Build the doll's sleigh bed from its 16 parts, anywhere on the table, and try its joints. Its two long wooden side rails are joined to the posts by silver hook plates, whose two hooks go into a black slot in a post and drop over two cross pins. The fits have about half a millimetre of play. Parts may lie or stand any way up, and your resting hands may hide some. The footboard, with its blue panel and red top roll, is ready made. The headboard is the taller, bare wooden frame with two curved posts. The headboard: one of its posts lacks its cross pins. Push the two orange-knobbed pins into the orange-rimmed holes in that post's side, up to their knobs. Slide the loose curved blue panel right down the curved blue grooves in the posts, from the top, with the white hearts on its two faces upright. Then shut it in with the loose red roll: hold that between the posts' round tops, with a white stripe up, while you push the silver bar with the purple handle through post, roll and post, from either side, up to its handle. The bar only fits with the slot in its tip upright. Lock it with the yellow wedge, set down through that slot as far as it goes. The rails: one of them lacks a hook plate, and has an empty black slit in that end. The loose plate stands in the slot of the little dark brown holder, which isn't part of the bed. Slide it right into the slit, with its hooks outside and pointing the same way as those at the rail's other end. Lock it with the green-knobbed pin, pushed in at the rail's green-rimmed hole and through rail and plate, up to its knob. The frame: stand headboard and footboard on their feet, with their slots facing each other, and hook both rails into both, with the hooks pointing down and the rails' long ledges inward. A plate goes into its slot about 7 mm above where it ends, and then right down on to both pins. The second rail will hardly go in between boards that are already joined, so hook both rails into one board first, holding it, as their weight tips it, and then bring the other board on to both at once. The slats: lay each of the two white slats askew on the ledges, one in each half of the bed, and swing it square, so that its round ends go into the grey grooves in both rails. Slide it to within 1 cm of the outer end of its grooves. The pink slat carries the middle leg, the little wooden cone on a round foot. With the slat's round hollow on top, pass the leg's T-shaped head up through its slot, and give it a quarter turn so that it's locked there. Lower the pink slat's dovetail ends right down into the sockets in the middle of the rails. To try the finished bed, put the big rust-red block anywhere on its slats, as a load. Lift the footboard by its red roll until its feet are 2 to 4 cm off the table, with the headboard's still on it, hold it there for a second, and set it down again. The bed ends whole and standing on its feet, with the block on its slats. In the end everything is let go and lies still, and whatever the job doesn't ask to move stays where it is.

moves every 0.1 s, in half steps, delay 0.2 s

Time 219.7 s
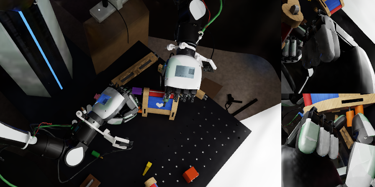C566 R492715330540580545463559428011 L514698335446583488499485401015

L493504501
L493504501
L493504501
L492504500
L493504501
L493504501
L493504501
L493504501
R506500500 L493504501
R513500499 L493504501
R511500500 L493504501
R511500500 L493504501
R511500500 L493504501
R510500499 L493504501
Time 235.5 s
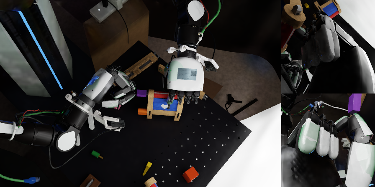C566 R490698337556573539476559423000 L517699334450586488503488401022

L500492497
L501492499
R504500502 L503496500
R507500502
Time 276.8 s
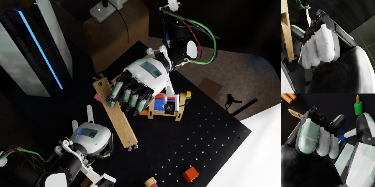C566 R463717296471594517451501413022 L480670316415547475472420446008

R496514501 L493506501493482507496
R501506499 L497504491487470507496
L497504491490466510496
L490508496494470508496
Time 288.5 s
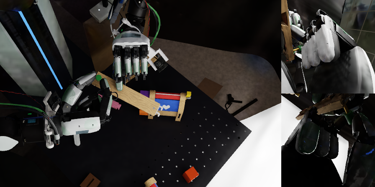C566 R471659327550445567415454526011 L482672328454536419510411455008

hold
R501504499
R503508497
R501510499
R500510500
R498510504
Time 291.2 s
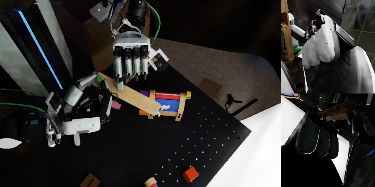C566 R470664329551444566415454527011 L483673328454536419510411455008

R498502504
R498502504
R500502503
R500502503
R500502503
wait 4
R500502503500498500520
R500502503500500500520
R500500500500500500514
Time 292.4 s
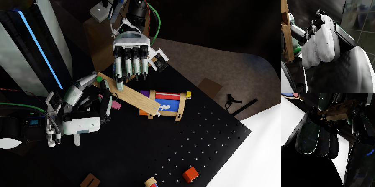C566 R470664329550444566415454526012 L483673328454537419510411455008

R502496496501502499510
R502498496501502499507
R502498496501502499506
R499498496500500500505
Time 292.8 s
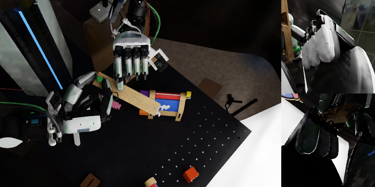C566 R470665330550445567415455526020 L483673328454536419510411455008

R500498497500500500505
R502500496500500500505
R500500497500502500505
R500500497500500500505
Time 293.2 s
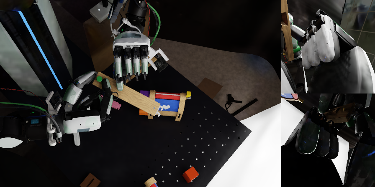C566 R470665330550444567415454525020 L483673328454536419510411455008

R500498497500500500505
R500500500499500499505
R500500500500500500505
R500498500501500501505
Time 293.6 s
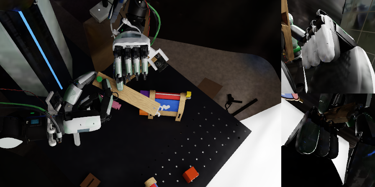C566 R470665330550445567415455526021 L483673328454536419510411455008

R500500500500500500505
R500500500500500500505
R500500500500500500505
R496492482
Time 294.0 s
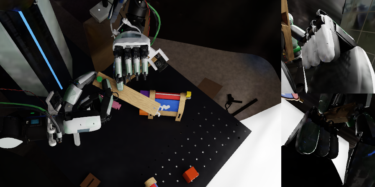C566 R470665330550445567415454526021 L483673328454536419510411455008

R492484463
R484486446494504497500
R480490433490508496500
R472492427483510494500
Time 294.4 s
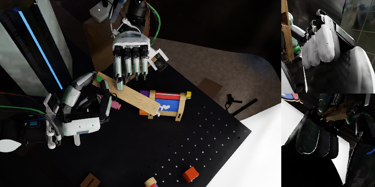C566 R469664327549445567415454524021 L483673328454536419510411455008

R466496424478512491500
R472494436482510492500
R470494434479508492500 L497502497503502497496
R468494431473508489500 L497504494506506494496
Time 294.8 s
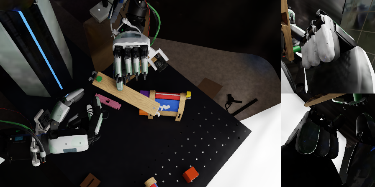C566 R464663315550449570414461533021 L483673328454536419510411455008

R472494436478508491500 L499502493507508493496
R472496433476506490500 L503504489512510489496
R472496430471502487500 L507506485516514485496
R475496424466502485500 L509510480523516481496
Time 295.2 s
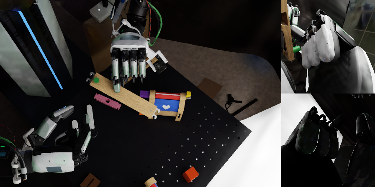C566 R459662304550457575414471541021 L481674327451541423505413451008

R479496426465500484500 L515512478526516478496
R486496436468498481500 L516514476529512481496
R491496445471496478500 L519516474530510479496
R498498458475494480500 L512518472533508482496
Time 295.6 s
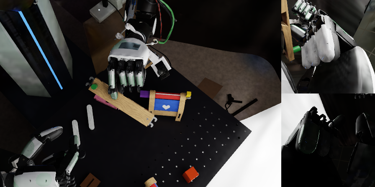C566 R454661291547471583412491546021 L480677324447558438488422438008

R501500466478494483500 L511518468534504484496
R505500476483496485500 L509520466534500487496
R505500485489496488500 L505520465534498487496
R504500493496498493500 L502524465534494487496
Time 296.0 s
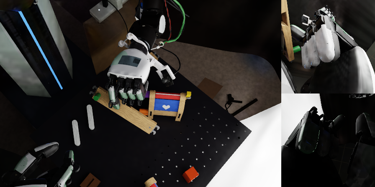C566 R453661283541480589411510544021 L482681320451576457476441423008

L501524466534490487496
L498526466534488487496
L497526465531486487496
L494526464529482487496
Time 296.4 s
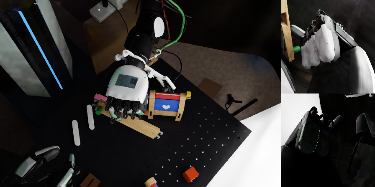C566 R454661282540482590411515543021 L483687315460588475476464410008

L492530466529480487496
L488532467526476486496
L488532467524474485496
L487536469522472485496
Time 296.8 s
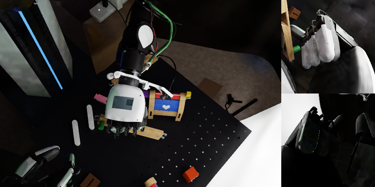C566 R454661282540482590411515542021 L484693309470595489487485402008

L485540470520472486496
L487540471516470485496
L484542471513468485496
L485542473510468485496
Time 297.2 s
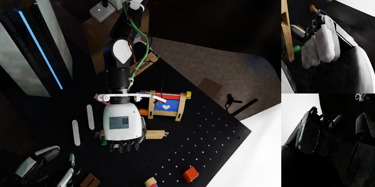C566 R454661282540482590411515542021 L485699304481598497508498400008

L482544476507468487496
L484542477503466486496
L485540478502466484496
L483540480502466484496
